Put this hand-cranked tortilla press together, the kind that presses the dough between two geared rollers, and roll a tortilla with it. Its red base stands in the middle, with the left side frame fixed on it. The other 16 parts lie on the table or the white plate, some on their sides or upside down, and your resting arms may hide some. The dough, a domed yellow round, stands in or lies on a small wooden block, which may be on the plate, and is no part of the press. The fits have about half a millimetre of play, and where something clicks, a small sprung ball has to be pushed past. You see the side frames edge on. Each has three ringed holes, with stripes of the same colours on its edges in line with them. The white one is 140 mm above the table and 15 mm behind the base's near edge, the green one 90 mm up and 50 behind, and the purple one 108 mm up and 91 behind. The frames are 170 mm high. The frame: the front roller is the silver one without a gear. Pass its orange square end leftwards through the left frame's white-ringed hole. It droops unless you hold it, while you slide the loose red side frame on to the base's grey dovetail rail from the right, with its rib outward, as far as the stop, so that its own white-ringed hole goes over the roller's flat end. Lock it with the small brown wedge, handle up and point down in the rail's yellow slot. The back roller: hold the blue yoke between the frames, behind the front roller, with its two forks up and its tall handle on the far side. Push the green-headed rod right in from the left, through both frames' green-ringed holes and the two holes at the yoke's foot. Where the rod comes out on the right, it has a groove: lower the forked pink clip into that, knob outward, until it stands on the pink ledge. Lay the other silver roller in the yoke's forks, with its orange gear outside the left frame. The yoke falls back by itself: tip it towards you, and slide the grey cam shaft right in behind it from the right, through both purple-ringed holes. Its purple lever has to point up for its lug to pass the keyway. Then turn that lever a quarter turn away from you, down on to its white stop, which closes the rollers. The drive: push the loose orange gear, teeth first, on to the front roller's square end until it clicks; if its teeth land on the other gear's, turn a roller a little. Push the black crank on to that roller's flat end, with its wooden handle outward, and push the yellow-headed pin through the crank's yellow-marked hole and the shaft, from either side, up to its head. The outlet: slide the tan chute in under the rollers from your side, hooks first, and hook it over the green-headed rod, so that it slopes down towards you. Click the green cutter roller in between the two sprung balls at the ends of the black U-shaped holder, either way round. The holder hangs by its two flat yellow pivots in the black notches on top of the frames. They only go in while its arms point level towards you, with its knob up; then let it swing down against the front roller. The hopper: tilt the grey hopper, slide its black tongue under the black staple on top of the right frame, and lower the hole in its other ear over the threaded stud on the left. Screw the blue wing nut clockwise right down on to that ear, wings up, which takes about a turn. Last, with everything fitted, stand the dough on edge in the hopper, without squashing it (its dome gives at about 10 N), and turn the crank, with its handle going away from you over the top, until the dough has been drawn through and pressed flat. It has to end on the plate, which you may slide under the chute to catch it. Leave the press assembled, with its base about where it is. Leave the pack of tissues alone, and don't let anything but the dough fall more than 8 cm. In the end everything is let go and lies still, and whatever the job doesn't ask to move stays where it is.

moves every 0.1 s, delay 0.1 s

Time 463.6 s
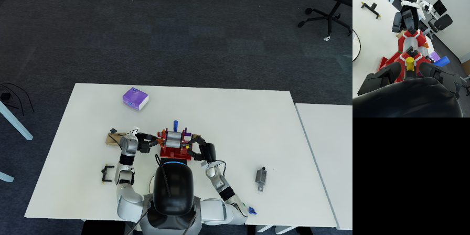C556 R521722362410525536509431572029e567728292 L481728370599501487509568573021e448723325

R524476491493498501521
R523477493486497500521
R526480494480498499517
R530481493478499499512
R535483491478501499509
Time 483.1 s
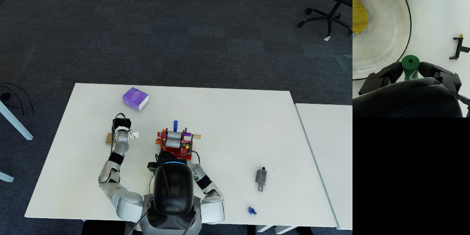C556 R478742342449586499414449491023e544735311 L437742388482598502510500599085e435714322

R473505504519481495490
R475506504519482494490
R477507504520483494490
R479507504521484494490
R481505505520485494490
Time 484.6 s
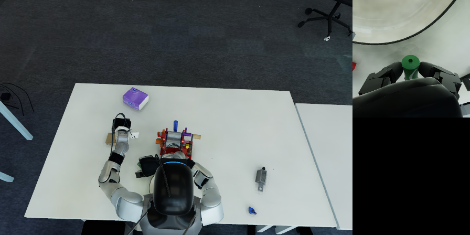C556 R465752347465589531424492436023e533724326 L437742388482598502510500599085e435714322

R493492500505497501490
R493491500505497501490
R493491500504497501490
R493491500504497501490
R493491500504497501490
R493491500504497501490
R493491500504497501490
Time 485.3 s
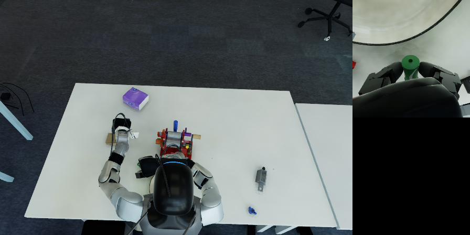C556 R465752347465588532424493435023e533723327 L437742388482598502510500599085e435714322

R495493500503498501490
R497496500
R498497500
R498497500
R499497500
R499498500
R499498500
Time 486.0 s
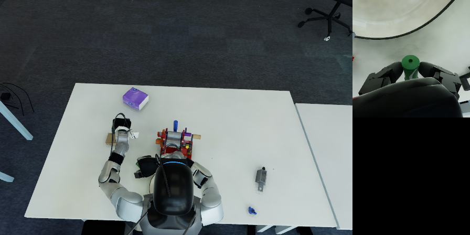C556 R464751347464587533425494434023e532723327 L437742388482598502510500599085e435714322

R499498501
R499498501
R499498501
R499498500
R499498500
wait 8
R500506500
R500511501
R500514501
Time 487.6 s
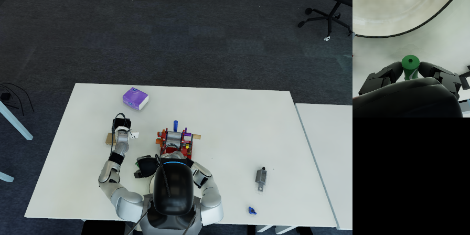C556 R463752347463587534426494433023e532723327 L437742388482598502510500599085e435714322

R501514500
R501512500
R501512500
R501510500e501497502
R501510499e501496503
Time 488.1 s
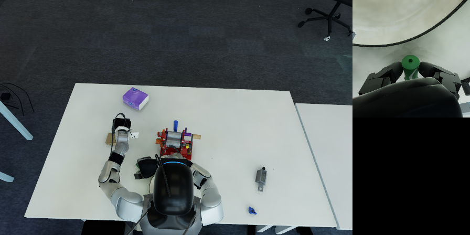C556 R463755347464586535425495433023e531723327 L437742388482598502510500599085e435714322

R501509499
R501507499
R502504501
R501502500499500500532
R501502500499500500532
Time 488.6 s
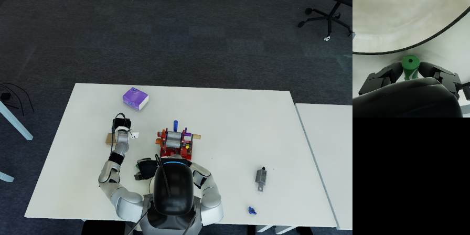C556 R463757347463586534426495433024e531723327 L437742388482598502510500599085e435714322

R501502500499500500523
R501501500499501500516
R501501501499501500511
R501501501499501499508
R501501500499500500507
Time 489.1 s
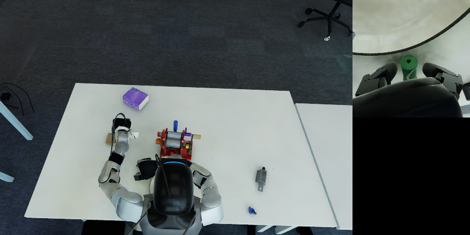C556 R463757347463586534426495433043e531723327 L437742388482598502510500599085e435714322

R501501500499500500506
R501501500499500500505
R501502500499501500505
R502502500499501500505
R501502500
R501502500
R502502500
R502502500
R502502500
R502502500
R502502500
R501502500
hold
R501501500
R501501500
hold
R516483497498502507500
R530465494496505514500
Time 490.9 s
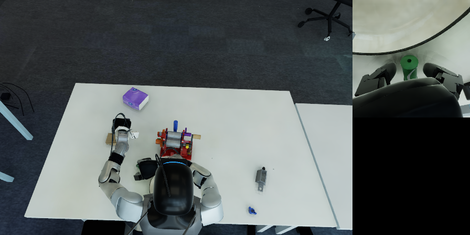C556 R467756347462586534424492436045e536723326 L437742388482598502510500599085e435714322

R532445491495507518500
R519431487495507519500
R518426492494509518500
R524431498493512517500
R530447504493513515500
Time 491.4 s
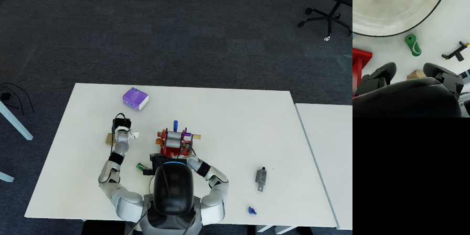C556 R477732345448578535420471447045e551724321 L437742388482598502510500599085e435714322

R533463507493514512500
R532474509494513510500
R533484509495512509500
R537493511495513507500
R540497512495514507500
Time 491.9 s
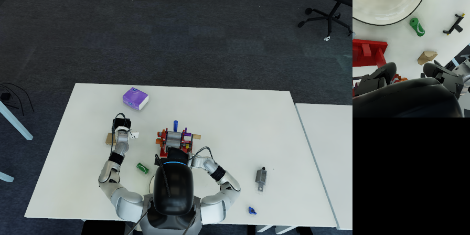C556 R492722348445574539417455467045e562722314 L437742388482598502510500599085e435714322

R527496509497509505500
R527500507498509505500
R531506507497510505500
R540511509496513504500
R531506508498510504500
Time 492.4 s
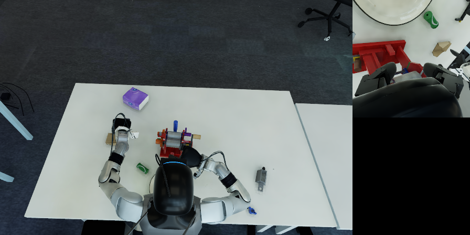C556 R507725351446572543416447484045e570721303 L437742388482598502510500599085e435714322

R530507508498510503500
R530509506498510503500
R535513506497512502500
R536513506498512502500e505499479
R539515506498514501500e504499478
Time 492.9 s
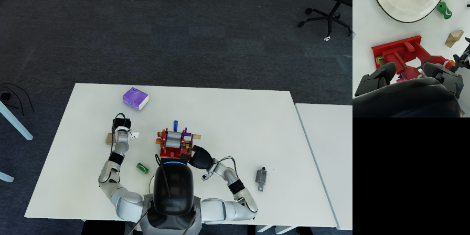C556 R519729352449572547418443498045e573720294 L437742388482598502510500599085e435714322

R541516504498514501500
R542517503497514501500
R532512503499511500500
R533512502499512500500
R536513499498514500500
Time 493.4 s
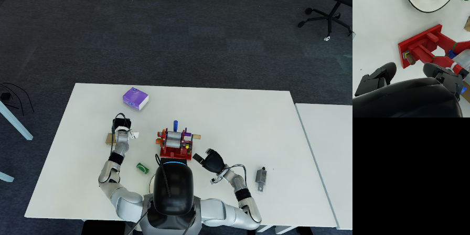C556 R533735352455571553422439515045e574719286 L437742388482598502510500599085e435714322

R540515498497516500500
R538512499497516499500
R535509499498515499500
R531507499498514500500
R525504499498511501500
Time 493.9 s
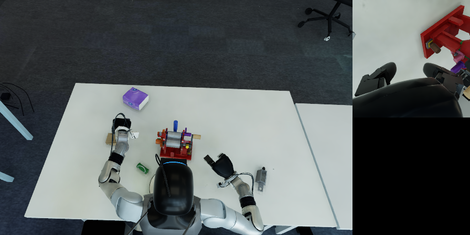C556 R547740351466574559428440534045e574718279 L437742388482598502510500599085e435714322

R520503499498510501500
R518502499498510500500
R516502499498509500500
R513501499499507500500
R512501498499506500500
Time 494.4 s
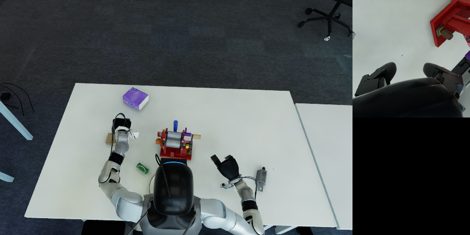C556 R554741351473574562434439544045e574717276 L437742388482598502510500599085e435714322

R512501498498507500500
R512501498498507500500
R509500498499505500500
R506501498499503499500
R504501498
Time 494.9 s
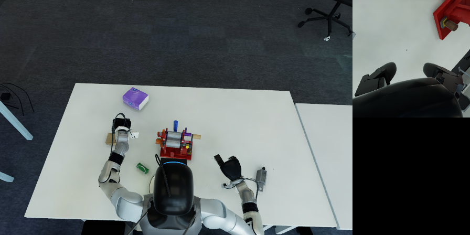C556 R557740351477574563438439549045e573717275 L437742388482598502510500599085e435714322

R503502498
R503502498
R503502498
R503502498
R503502498
R503502498
R502502498
R502501499
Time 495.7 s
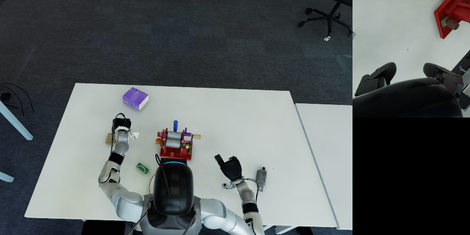C556 R557741350477575562438440550045e573717274 L437742388482598502510500599085e435715322

hold
hold
R486503499501494497500 L500509500
R471505498501488494500 L500517500
R466506497502486492500 L499520500
R463508496501485492500 L497523499499499501500
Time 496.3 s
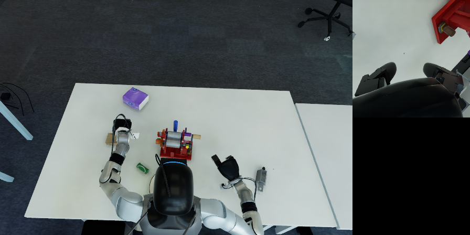C556 R550741351474575561431442543045e573718276 L438746389483598503510499599085e436716322

R461509496502484492500 L497524499
R464507496502486493500 L497523499
R462509494501485492500 L497518499
R460509495501484492500 L497514499
R463508495501485493500 L498511498
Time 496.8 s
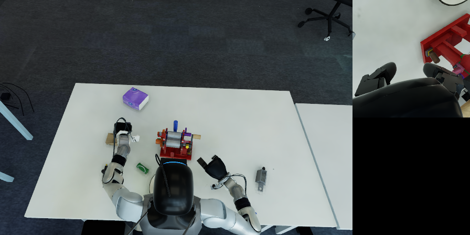C556 R535743350470576558418448525045e572722281 L437753389483598503509499600085e438718322

R462510494501485492500 L498511498
R459509493502484492500 L498512498
R462508494502485493500 L498511498
R462509493501484492500 L499508498
R460509493501483491500 L500505498
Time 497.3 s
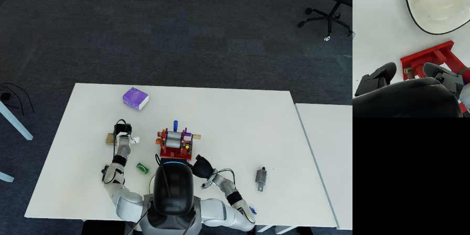C556 R518746350466578553409458503045e569726290 L436756389482598503509499600085e439719322

R462508493501484492500 L500504498
R463509493501485492500 L500504498
R461511493501484492500 L500504498
R465509495501486493500 L500504498
R464511493501485492500 L500504498
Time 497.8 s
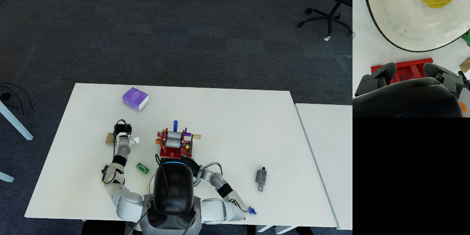C556 R504747349463579548407467483045e564729299 L436756389482598503509499600085e439719322

R461511493502484491500 L500504498
R464510494502485492500 L500503498
R464511493501484491500 L500502498
R463511494501484490500 L501502499
R464508494502485492500
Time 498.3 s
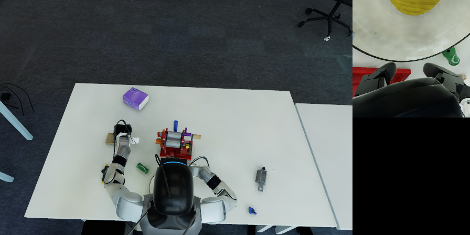C556 R488750348462582542410477463045e555731310 L436757389482598503509499600085e439719322

R465510493502485491500
R463510494503484491500
R464507495503485492500
R465510495502484492500
R463509496502484491500
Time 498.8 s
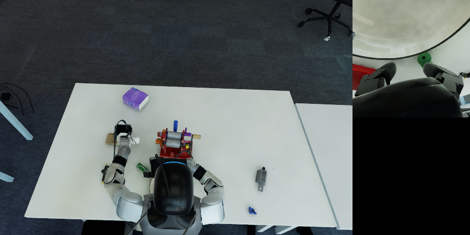C556 R473752347463585537418488444045e542728321 L436757389482598502509499600085e439719322

R466508495502485492500
R486493494502491494500
R500477490502495497500
R503472489499503504500
R501475492497511510500e514510491
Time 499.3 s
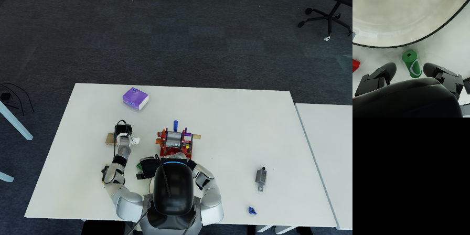C556 R468749345465587534422492438045e537727323 L436757389481598502509499600085e439719322

R503484496495517512500e515516484
R503483498496518513500
R507485499496518512500
R511485501497519511500
R514485502497520510500
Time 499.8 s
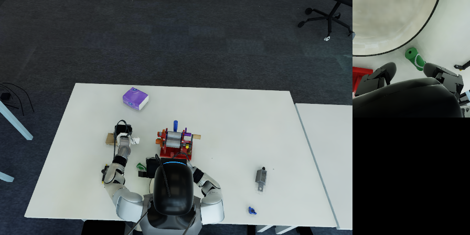C556 R473747345463586536410477463045e543733315 L436757389481598502509499600085e439719322

R515486502496520510500
R518488503496520508500
R520488503496520508500
R522489503497520508500
R524490503497521507500
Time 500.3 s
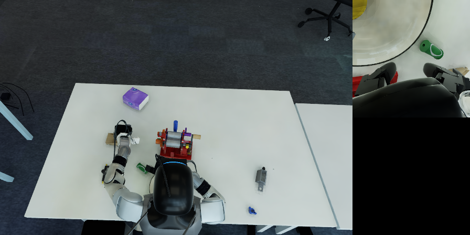C556 R483745346467586540406465497045e547738303 L436757389481598502509499600085e439719322

R525490504497521506500
R527491504497521505500
R526492504498520505500
R523493503498517504500
R518493502499514503500
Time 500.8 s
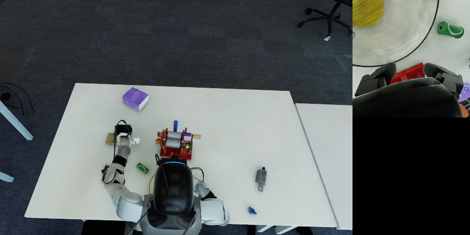C556 R497744348475587542415460533045e550740291 L436757389481598502509499600085e439719322

R513494501500511502500
R510495500500508502500
R507495499500506501500
R505495499500505501500
R503496498500504501500
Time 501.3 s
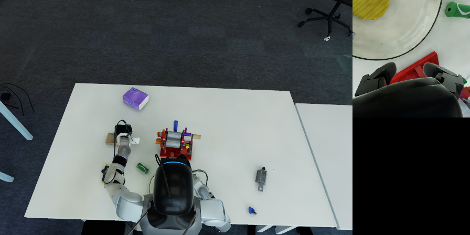C556 R503744348479588542420460545045e550740287 L436757389481598502509500600085e439719322

R503497499501504501500
R503497498501504501500
R502496499501503501500
R498495498
R496495498
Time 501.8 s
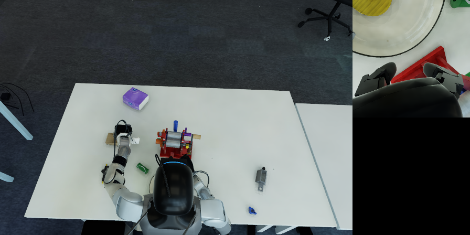C556 R506744349482589542423460550045e550740285 L436757389481598502509500600085e439719322

R495496497
R494496497
R494496497
R494496498
R494496498
R494496498
R494496497
R494496497
R495497498
R495498498
R495498498
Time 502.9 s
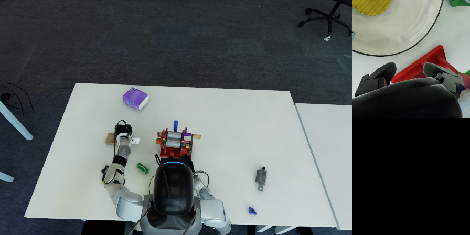C556 R506744348481588543423460550045e550740285 L436757389481598502509500600085e439719322

R495498498
R495498498
R495498498
R497498498
R498498499
R499498500
hold
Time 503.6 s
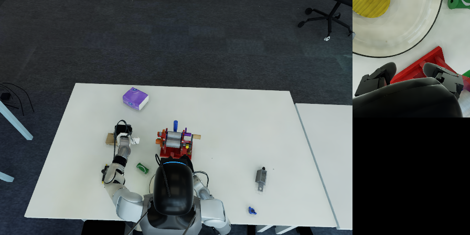C556 R505743348481588543423459549045e550740284 L436757389481598502509500600085e439719322

hold
R512500500498507501500
R525501501496515502500
R536502502494522502500
R539501502494524502500
R541501502495524502500
R541502501495523502500
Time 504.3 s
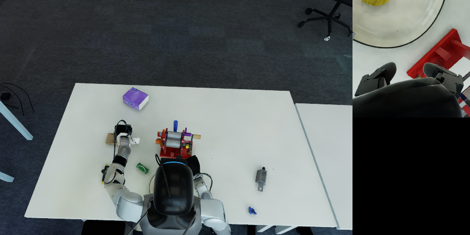C556 R518744348489591540441462571045e549739279 L436757389481598502509500600085e439719322

R541503500495524502500
R541503499495524502500
R542503498495524501500
R543503497495524501500
R543504495495524501500
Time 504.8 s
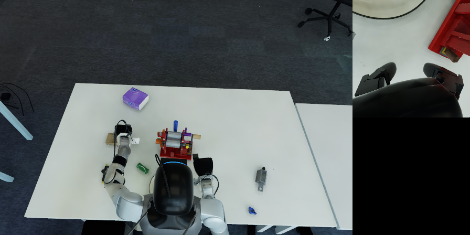C556 R535746347499594535471467590045e547739274 L436757389481598502509500600085e439719322

R543504494495524501500
R544504493495525501500
R544505492495525501500
R545506491496525501500
R545506490496525501500
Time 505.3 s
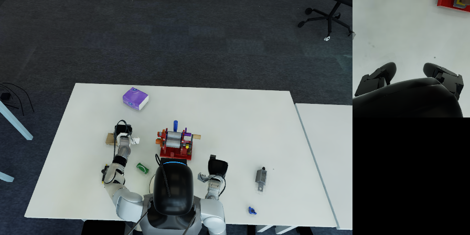C556 R552748344507596527505472596045e545740273 L436757389481598502509500600085e439719322

R546505489497525501500
R546504488497525502500
R531503491498517501500
R531503490498517501500
R534503488498519501500e507499503
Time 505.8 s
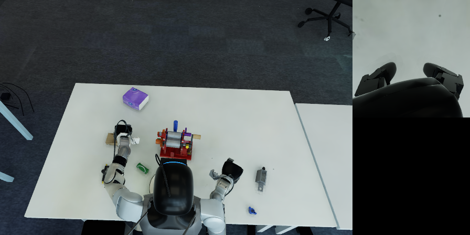C556 R567749341511597522534475591045e545740275 L436757389481598502509500600085e439719322

R529502490499516501500e508498502
R531502489499517501500
R535502487500519502500
R529502489500515501500
R531501487500516502500
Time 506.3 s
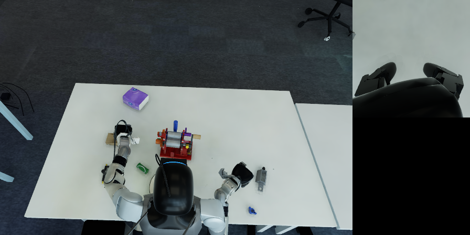C556 R580749336513597520557476579045e547740277 L436757389481598502509500600085e439719322

R535500487501519502500
R529500489501515502500
R530500487501516502500
R534499485502519502500
R541498483504523503500
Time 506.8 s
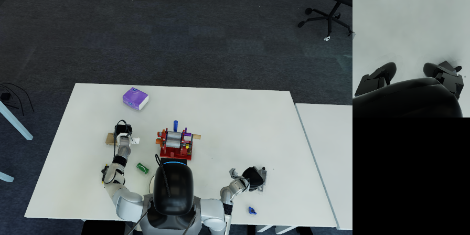C556 R591749332514597520574476563045e549740281 L436757389481598502509500600085e439719322

R541498481505524504500
R540498481506524505500
R538497481507523505500
R526499486504515503500
R522498487505514503500
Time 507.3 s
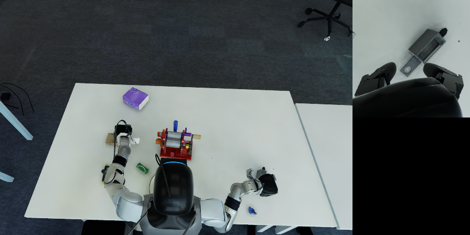C556 R606749326514596525592478533045e553739287 L436757389481598502509500600085e439719322

R521497489506514502500
R521496490506514502500
R519497490505513502500
R516497491505513502500
R515497492506512502500
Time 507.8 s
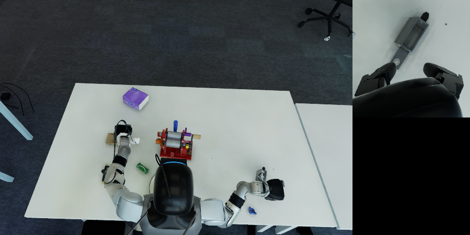C556 R612748323514594532597480515045e555738291 L436757389481598502509500600085e439719322

R512497492505510501500
R512497493506510502500
R511498494507512503500
R511498494508512503500
R508499494510514503500
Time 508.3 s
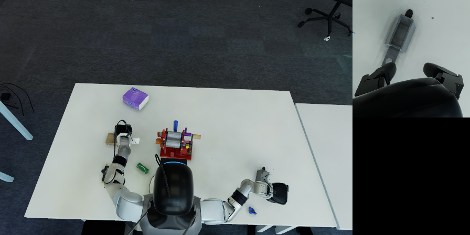C556 R615749321515590540599485497045e556737295 L436757389481598502509500600085e439719322

R505500496512516504500
R503500497508512503500
R502501497503506502500
R502500498
R502498499
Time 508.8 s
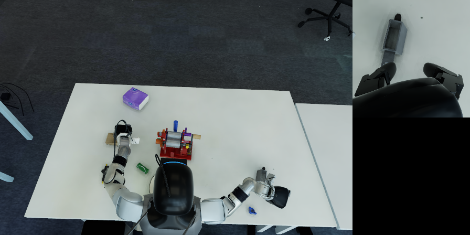C556 R616749320518586547598490482045e556736299 L436757389481598502509500600085e439719322

R502498500
R502498500
R502498500
R502498500
R502498500
R502498500
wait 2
